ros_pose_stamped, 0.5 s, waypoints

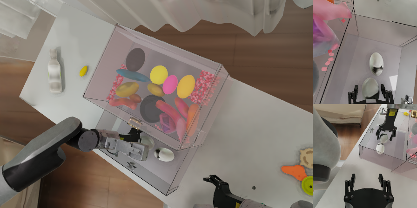R 129 -69 122, 4 78 -63, 100 -5 1, 68. L 251 166 40, -5 -34 -94, -99 15 0, 68. Camera 300 -198 847, 10 38 -92, 5 -93 -37
right_pose: {position: {x: 0.1287, y: -0.0691, z: 0.1220}, orientation: {x: -0.653, y: -0.624, z: -0.314, w: 0.294}}
right_gripper: {position: 0.0684}
left_pose: {position: {x: 0.2515, y: 0.1659, z: 0.0399}, orientation: {x: 0.643, y: -0.746, z: 0.113, w: 0.133}}
left_gripper: {position: 0.0681}

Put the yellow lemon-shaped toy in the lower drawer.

right_pose: {position: {x: 0.1286, y: -0.0692, z: 0.1220}, orientation: {x: -0.652, y: -0.624, z: -0.314, w: 0.294}}
right_gripper: {position: 0.0694}
left_pose: {position: {x: 0.2565, y: 0.1787, z: 0.0908}, orientation: {x: 0.651, y: -0.739, z: 0.116, w: 0.132}}
left_gripper: {position: 0.0692}
